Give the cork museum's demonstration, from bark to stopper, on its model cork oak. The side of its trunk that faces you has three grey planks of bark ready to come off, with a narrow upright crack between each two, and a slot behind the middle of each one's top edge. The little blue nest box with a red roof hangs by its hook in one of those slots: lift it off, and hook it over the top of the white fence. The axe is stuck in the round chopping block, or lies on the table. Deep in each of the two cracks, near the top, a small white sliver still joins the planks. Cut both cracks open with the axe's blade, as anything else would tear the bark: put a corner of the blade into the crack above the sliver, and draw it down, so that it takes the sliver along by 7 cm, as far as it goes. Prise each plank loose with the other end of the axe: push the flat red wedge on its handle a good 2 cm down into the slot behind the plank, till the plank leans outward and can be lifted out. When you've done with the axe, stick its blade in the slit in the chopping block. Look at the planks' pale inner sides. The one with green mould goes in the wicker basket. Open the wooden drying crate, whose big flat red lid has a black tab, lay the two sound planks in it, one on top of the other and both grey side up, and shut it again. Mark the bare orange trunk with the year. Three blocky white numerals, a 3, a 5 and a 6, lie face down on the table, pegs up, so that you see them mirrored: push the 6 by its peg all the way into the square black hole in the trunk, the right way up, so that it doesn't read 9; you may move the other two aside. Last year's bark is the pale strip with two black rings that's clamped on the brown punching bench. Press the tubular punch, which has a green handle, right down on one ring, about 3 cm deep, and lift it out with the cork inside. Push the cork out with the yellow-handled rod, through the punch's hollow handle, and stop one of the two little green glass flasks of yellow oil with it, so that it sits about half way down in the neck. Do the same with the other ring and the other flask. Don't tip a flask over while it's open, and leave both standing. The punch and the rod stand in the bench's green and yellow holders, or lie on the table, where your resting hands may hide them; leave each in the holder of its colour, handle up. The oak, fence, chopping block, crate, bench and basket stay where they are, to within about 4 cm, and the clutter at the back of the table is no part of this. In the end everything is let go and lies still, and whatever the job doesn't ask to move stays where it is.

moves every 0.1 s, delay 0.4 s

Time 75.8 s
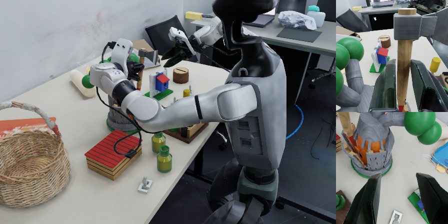C533 R494603481417556494482484597038e572590496 L479596463547520586587506451014e489597391

L496486516509461501490
L495487510507460501490
L495489502504463501490
L496491497502466501490
L490498493501479501490
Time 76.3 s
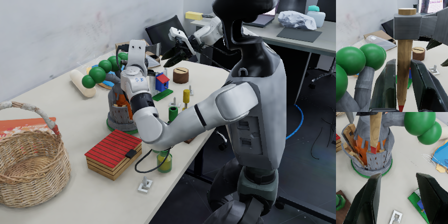C533 R494603481417556494482484597038e572590496 L478596473500508600600508500014e493608388

L486506491501490501490
L487505493501496501490
L493497497503498501490
L498493500503499501490
L498494499
